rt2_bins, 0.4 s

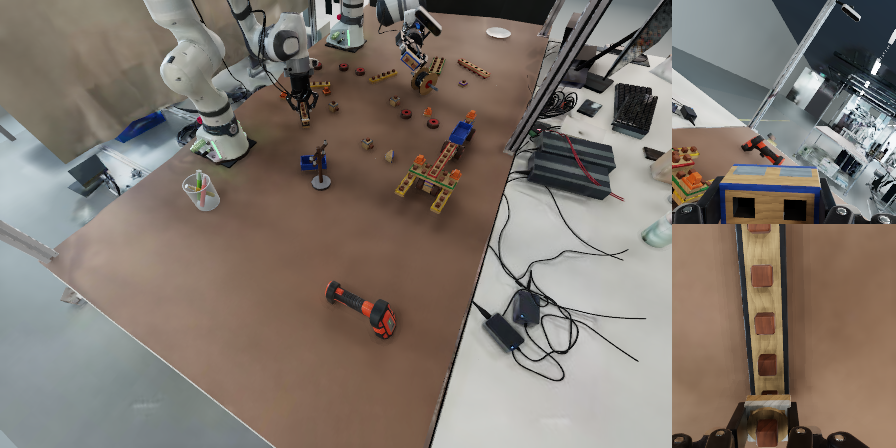R 177 -246 48, 14 -16 -98, 77 64 1, 31. L 539 -78 288, 32 -95 3, -79 -25 56, 64. Camera 821 -1087 765, -29 48 -83, 87 49 -2

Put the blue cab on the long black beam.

0 127 127 127 128 128 128 255 128 128 128 128 128 128 187
